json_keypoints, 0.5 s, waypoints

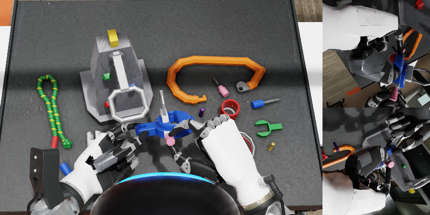R 266 -23 162, 34 90 -28, 68 -3 73, 13, tips 5 88 180, -5 117 177, -14 82 116, -32 84 115, -51 89 116. L 297 21 128, 46 -83 32, -69 -11 71, 26, tips -2 -79 182, -12 -122 179, -21 -81 116, -38 -83 114, -56 -87 113. Camera 2 17 861, 42 -3 -91, -1 -100 3
{"right": {"points": [224.6, -130.1, 195.6, 254.4, -22.0, 150.0, 276.7, -23.0, 173.8], "thumb": [5.3, 87.6, 179.7], "index": [-5.3, 117.4, 177.2], "middle": [-14.4, 81.6, 115.9], "ring": [-32.0, 83.7, 114.9], "little": [-50.6, 88.6, 116.1]}, "left": {"points": [241.6, 119.8, 89.1, 281.1, 18.1, 144.0, 312.9, 23.2, 111.5], "thumb": [-2.5, -78.7, 182.3], "index": [-12.2, -121.8, 178.9], "middle": [-20.9, -81.1, 115.9], "ring": [-37.7, -82.6, 113.7], "little": [-55.7, -87.2, 112.7]}}

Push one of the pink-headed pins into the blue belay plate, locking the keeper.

{"right": {"points": [225.6, -129.9, 193.9, 252.7, -21.4, 145.8, 280.0, -22.7, 175.0], "thumb": [5.3, 87.0, 179.9], "index": [-5.3, 118.2, 177.5], "middle": [-14.4, 81.7, 115.7]}, "left": {"points": [242.0, 120.3, 88.8, 290.5, 20.0, 134.5, 304.4, 22.3, 120.3], "thumb": [-2.4, -77.9, 182.6]}}
